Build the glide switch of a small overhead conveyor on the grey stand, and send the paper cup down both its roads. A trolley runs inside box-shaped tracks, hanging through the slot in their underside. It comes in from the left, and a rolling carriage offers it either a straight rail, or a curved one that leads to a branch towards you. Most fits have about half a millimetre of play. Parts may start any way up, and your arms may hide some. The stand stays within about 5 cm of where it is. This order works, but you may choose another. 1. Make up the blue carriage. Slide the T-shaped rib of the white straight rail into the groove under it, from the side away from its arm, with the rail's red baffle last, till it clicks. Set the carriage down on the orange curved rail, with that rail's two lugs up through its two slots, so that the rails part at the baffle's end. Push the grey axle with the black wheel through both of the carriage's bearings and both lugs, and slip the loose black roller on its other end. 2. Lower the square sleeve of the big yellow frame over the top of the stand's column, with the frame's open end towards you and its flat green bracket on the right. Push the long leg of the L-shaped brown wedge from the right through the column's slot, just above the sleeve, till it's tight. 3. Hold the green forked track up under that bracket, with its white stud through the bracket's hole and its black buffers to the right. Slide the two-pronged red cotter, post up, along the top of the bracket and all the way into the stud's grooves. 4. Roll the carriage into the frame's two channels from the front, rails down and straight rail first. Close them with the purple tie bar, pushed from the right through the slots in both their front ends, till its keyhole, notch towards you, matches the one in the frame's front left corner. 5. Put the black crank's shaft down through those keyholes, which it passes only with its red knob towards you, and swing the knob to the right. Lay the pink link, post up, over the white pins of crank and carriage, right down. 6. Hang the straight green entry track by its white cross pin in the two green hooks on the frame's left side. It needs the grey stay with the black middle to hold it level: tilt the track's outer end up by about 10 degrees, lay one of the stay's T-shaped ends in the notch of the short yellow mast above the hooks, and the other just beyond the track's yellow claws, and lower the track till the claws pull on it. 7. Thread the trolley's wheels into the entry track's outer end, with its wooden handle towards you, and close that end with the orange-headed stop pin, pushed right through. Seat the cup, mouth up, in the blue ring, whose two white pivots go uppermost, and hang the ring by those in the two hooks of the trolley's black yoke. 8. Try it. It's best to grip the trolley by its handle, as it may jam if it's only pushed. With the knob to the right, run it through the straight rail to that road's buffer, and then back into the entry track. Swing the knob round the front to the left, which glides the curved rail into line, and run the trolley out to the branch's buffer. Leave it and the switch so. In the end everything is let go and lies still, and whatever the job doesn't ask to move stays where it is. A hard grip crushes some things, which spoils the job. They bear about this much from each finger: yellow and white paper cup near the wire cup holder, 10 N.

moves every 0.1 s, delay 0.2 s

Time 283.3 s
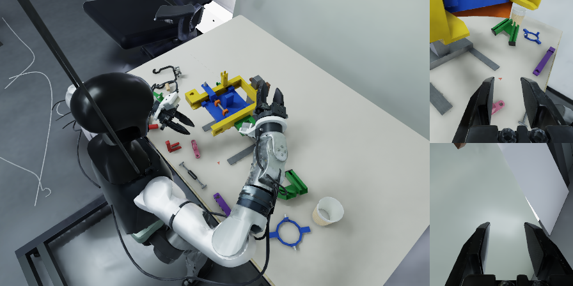C559 R537612357514486598419441503036e509623273 L485673362585535460465479409030e401657385

R554490470518522530500 L506503462484508498500
R554501465517522531500 L507502456484510499500
R553508463515521532500 L508503450483512499500
R549517460514521533500 L510508443490516500500
R546524460513520534500 L511517441498519502500
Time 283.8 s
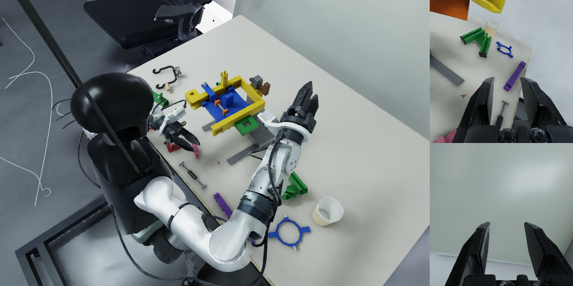C559 R559607345553477582454412505036e507623271 L489672344580516442451461422030e411669383

R540533459512519535500 L514531454514519503500
R536537460512517535500 L515543467525518503500
R529543459512517536500 L518552480533516504500
R523547462511516536500 L521553485535515505500
R514550464511514537500 L522550487535514505500
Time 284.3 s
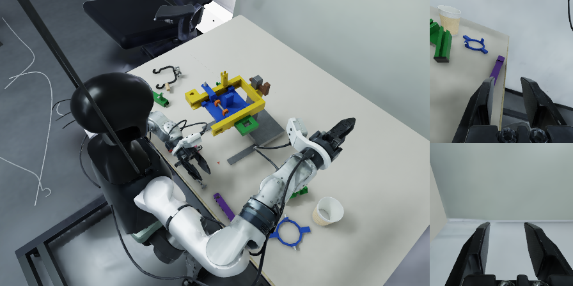C559 R576619327580498559503400494036e506624269 L497681325561529426430477433030e432676381

R508553466511513537500 L521549485535515506500
R499553468511512538500 L516541487525510505500
R493554472511511538500 L511534489516505504500
R485552477511509538500 L506520496507501502500
R480551480511508538500 L504508499503500501500
